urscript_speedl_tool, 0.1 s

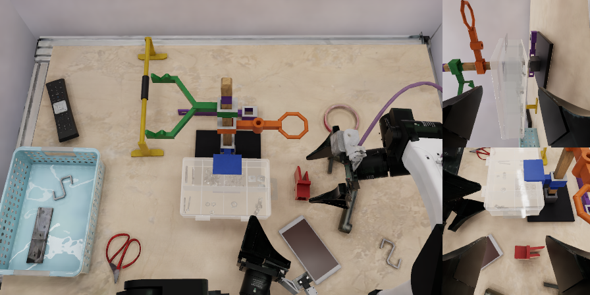R 179 809 284, -94 35 0, 0 0 100, 88. L 59 887 193, 32 2 95, -3 100 -1, 77. Camera 983, -2 92 40, 100 2 0

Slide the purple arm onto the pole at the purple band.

speedl(in_tool([0.000, 0.000, 0.000, 0.00, 0.00, 0.00]), a=5) # right
rq_move(0) # right
speedl(in_tool([0.025, -0.030, -0.004, -0.08, 0.09, 0.22]), a=5) # left
rq_move(147) # left
